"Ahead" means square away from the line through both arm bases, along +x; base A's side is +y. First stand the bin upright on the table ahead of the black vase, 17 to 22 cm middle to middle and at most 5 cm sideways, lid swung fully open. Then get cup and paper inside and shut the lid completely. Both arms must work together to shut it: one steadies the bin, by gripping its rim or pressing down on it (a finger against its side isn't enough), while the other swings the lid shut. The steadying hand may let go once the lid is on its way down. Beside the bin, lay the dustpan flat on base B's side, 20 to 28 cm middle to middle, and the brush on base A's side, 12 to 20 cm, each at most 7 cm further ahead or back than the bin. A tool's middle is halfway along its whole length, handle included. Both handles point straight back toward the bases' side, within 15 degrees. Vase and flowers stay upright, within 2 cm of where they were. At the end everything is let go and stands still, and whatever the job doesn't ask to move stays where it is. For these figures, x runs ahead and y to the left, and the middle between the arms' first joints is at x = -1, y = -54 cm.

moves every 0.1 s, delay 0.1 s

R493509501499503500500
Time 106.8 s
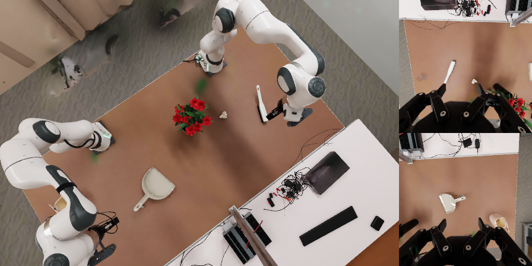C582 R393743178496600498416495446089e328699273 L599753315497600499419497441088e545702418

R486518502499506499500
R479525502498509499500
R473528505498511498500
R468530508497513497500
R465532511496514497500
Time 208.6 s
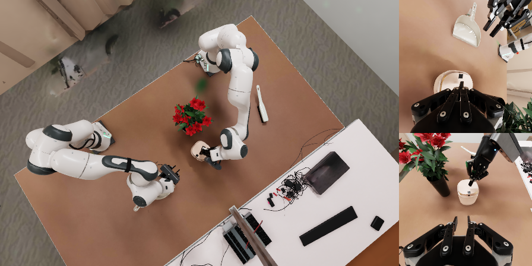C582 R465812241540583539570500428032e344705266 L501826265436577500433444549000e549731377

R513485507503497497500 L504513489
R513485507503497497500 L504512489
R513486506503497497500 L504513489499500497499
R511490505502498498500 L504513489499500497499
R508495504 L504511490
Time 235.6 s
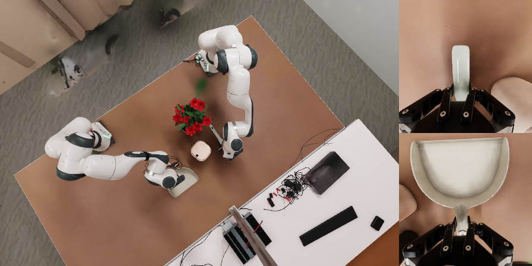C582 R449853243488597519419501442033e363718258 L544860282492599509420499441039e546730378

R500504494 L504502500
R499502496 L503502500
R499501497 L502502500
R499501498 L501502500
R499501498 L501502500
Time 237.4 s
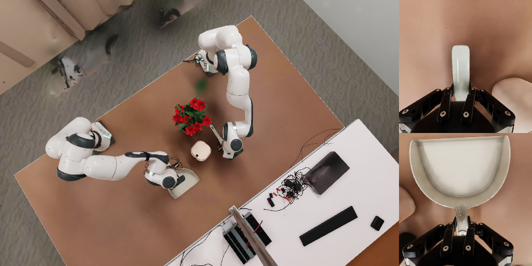C582 R449854241488598517420501441035e363719258 L545860282493599509419500441042e546730377

R500500500500501500515 L500500500500499500512
R502498504 L497496499
R503496506 L495492497
R502495506 L495490497
R502495506 L495489496
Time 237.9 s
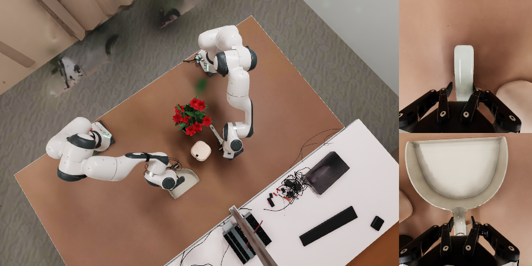C582 R448855240488598517419500441052e364720257 L546863283494599511419502441057e546731376

R502495506 L495489497
R502495506 L495490497
R502496505 L495490497
R500496504 L494490497
R501483499 L495476496
R502469496 L496461495
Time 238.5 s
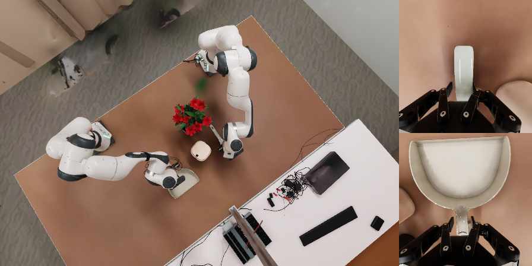C582 R449854241488598517419501441052e363719258 L546863283494599510419501441057e546731376

R502453491 L500445494
R501441488 L502431497
R500432481 L508419499
R499429476 L514412500
R499428473503501501500 L518410501
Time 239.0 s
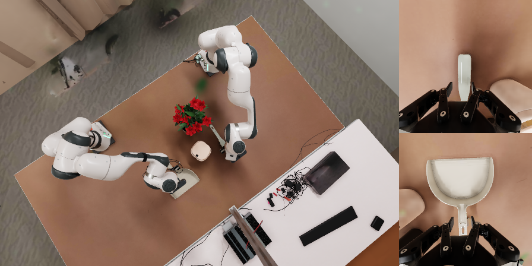C582 R451838235488598514419499441052e360715260 L549848278496599509420502441057e545727379

R499429472504500500500 L520412501500500504500
R500451482504499500500 L511435503500500504500
R500473492505498499500 L501459505500501505500
R499492501505498500500 L491479506500501505500
R498501506505497500500 L487488507500501506500
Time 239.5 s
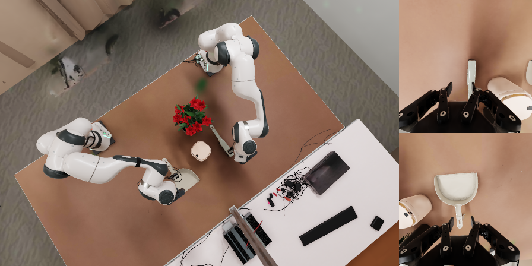C582 R452817226488598513418497443052e355712261 L559826277498600509420504440057e546722384

R498502506505497500500 L486489507500501506500
R499502506505497500500 L486489507500501506500
R498502505505498500500 L486489507500501506500
R499502505505498500500 L486489507500501506500
R499502505505498499500 L487489506500501505500
R499502505505498499500 L491490505500501504500
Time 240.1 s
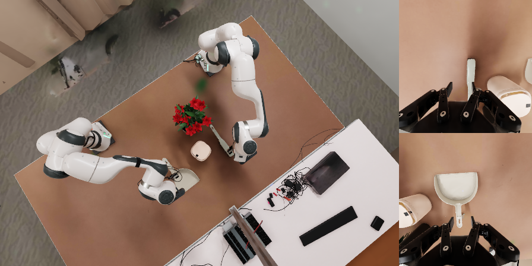C582 R452817226487598514418497443052e355712261 L557826277496599510420503440057e546722384

R499502505505498499500 L495491505
R499502505505498499500 L497493504
R499502504505498500500 L498495504
R498502503504498500500 L498495504
R499501501 L498495503
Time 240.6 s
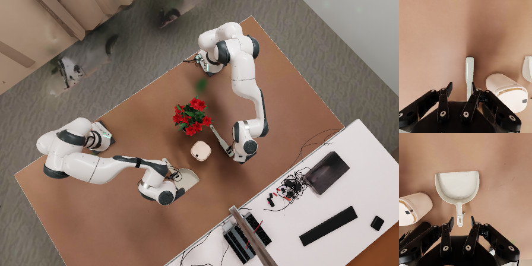C582 R451817227488598516418499442052e355712261 L556824277494599510419501441057e546721385

R500500501 L498495503
L498495503
L498495503
L498495503
L498496503
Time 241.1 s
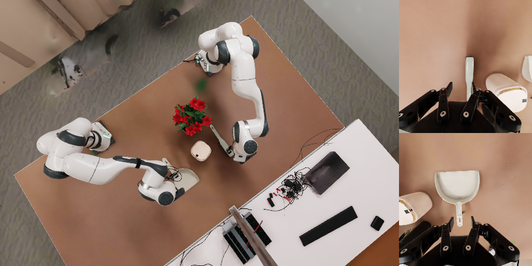C582 R451817227488598517419500442052e355712261 L556824278494599510419501441057e546721385

L499497503
L499499503
L499500503
L499501503
L499501503
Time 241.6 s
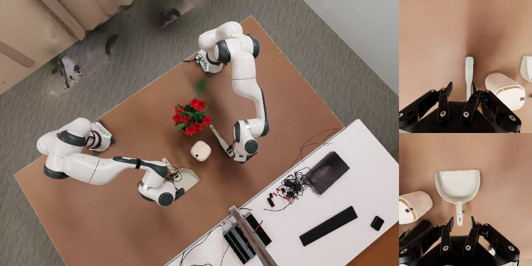C582 R451817227488598518419500441052e355712261 L556823278493599510419500441057e546721386

L499501502
hold
hold
hold
hold
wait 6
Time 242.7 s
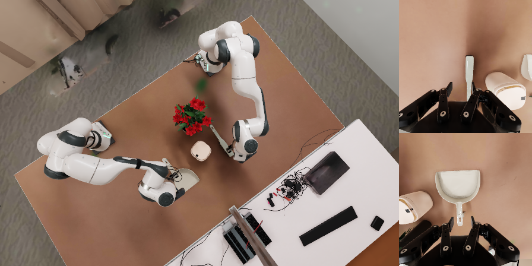C582 R451817227488598518419500441052e355713260 L555823278493599510419500441057e546720386

hold
hold
hold
hold
hold
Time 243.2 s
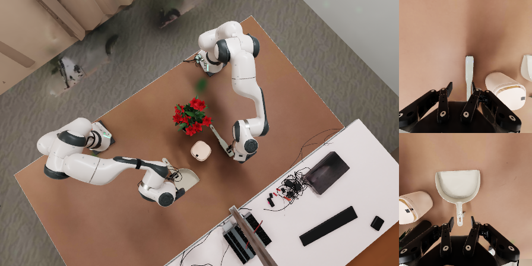C582 R451817227488598518419500441052e355713260 L555823278493599510419500441057e546720386

done
